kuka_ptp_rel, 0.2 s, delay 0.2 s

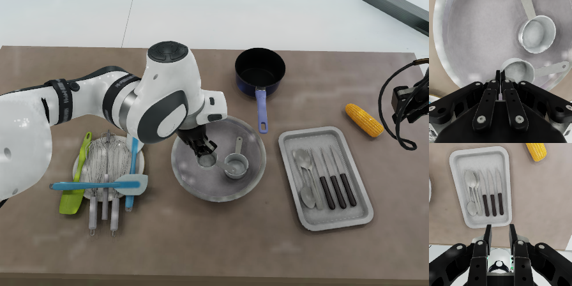R joints 12 -21 -8 -120 -4 100 2, 449 -386 314, 0 0 -100, 7 -100 0, 27. L joints -13 10 -28 -116 -3 126 2, 454 45 105, -9 -11 -99, -60 -79 14, 4. Camera 143 -4 790, 45 1 -89, 3 -100 0

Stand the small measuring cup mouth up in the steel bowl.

L: PTP_REL {A1 0.04, A2 0.06, A3 0.08, A4 0.24, A5 0.00, A6 -0.22, A7 0.00}
L: GRIP(0.0)
